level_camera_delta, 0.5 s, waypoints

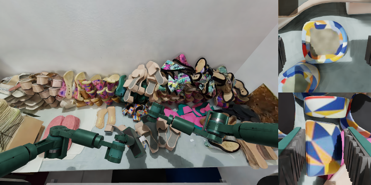R 111 775 436, 15 81 57, 91 -35 24, 32. L 10 763 210, 29 94 18, 47 2 -88, 70. Base. Camera 836, 0 77 64, 100 0 0

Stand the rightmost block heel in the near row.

R497476494500500500494 L500500500500500500499 B500500500
